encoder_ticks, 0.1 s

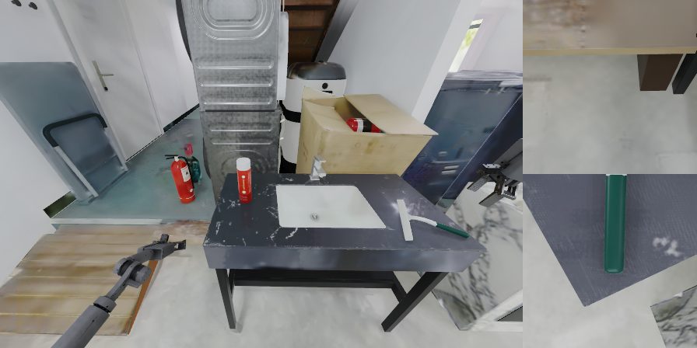R joints -81 16 115 -54 85 114 -80, 524 -728 177, 9 17 -98, 88 -47 0, 81. L joints 74 105 -94 -80 10 43 -18, 617 413 -173, 77 -3 -64, -4 -100 1, 81. Torso joints 51. Base. Camera 55 -1 560, 85 0 -53, 0 -100 0
1132,2229,3358,1435,3021,3344,1132,81,2885,3240,983,1139,2157,2532,1848,81,51,0,0,2048

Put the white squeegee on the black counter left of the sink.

1132,2229,3359,1435,3021,3344,1133,81,2885,3240,983,1139,2157,2532,1848,81,51,9,5,2048
